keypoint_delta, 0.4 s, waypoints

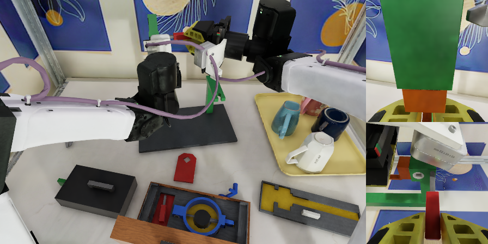R 8 245 520, -93 -2 37, 1 -100 -3, 12. L -74 317 539, -18 1 98, 98 1 18, 8. Camera 606, -1 71 70, 100 1 0

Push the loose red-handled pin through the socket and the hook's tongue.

R498514508501496500500520502 L498494498488492498504494500
